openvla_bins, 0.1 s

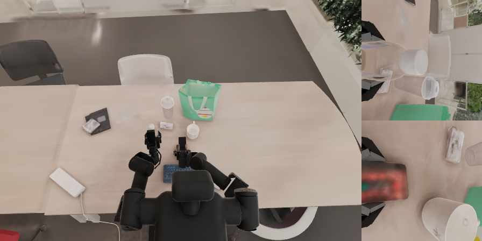R 9 214 1486, -3 -8 100, 100 -3 3, 71. L -176 83 1366, -12 -55 83, 99 -10 7, 58. Camera 1414, 1 -51 -86

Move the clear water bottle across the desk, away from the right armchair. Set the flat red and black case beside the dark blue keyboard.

128 128 129 128 128 128 72 128 131 132 128 128 128 42
